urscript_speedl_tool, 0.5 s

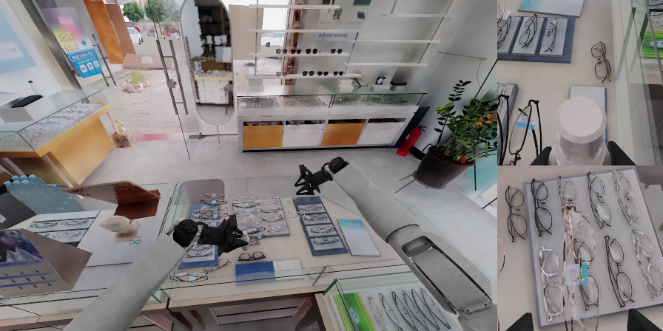R 241 626 581, -70 71 6, 8 -1 100, 50. L -11 611 318, 87 47 13, 15 0 -99, 29. Base. Camera 713, 0 64 77, 100 -1 0

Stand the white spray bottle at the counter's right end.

speedl(in_tool([0.000, 0.000, 0.000, 0.00, 0.00, 0.00]), a=5) # right
rq_move(112) # right
speedl(in_tool([0.050, -0.002, -0.030, 0.01, 0.00, 0.01]), a=5) # left
rq_move(189) # left
set_base([0.000, 0.000, 0.000])
